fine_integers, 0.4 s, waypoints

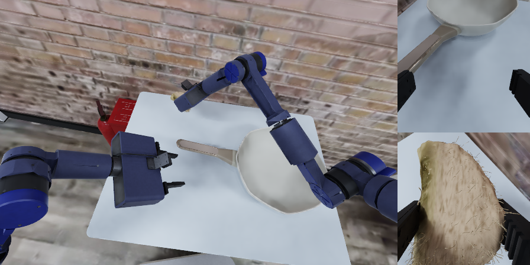R 793 -70 129, 44 34 -83, 62 -78 1, 49. L 500 -15 203, 12 -77 -62, -99 -15 -1, 69. Base. Head -9 59. Camera 328 -12 660, 51 -14 -85, -13 -99 9
79275,-6973,12882,-26810,-9381,-8204,4932,49993,-1507,20265,18253,-15821,8866,6921,0,0,0,-1575,10290

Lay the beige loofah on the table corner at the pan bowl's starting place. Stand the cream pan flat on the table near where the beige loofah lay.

79626,-4731,12059,-26863,-9285,-8213,668,48828,-90,21075,18673,-15311,9188,7014,-10,7,-1,-1573,10272
